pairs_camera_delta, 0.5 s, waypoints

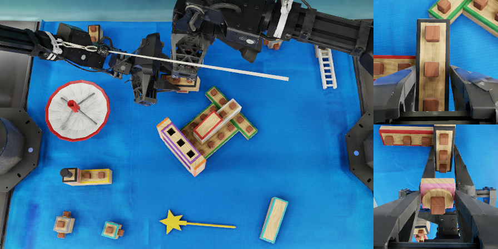R -3 -143 678, -11 18 98, -15 97 -19, 30. L -23 -108 814, 81 20 55, -11 97 -20, 31. Camera 791, -2 -30 -95

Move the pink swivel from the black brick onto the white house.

R: position x=+7 y=+23 z=+79 rotation rx=-3.0 ry=+8.7 rz=-2.3 grip=-30 | L: position x=-5 y=+1 z=+8 rotation rx=+0.1 ry=-1.3 rz=+0.1 grip=-31
